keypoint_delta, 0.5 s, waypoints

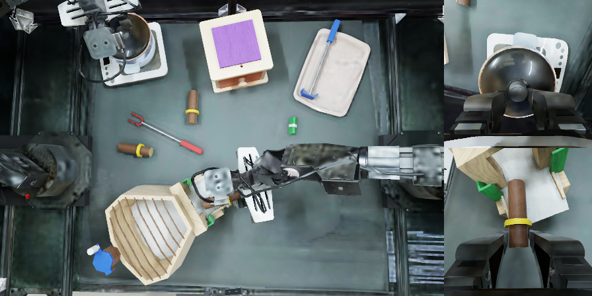R 11 606 -56, -44 84 -32, -19 26 95, 24. L -250 559 323, 1 100 0, -97 1 -26, 24. Camera 702, -3 100 9, 100 3 0

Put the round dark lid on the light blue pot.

R465497491490506525499492480 L500524502524500505477500492
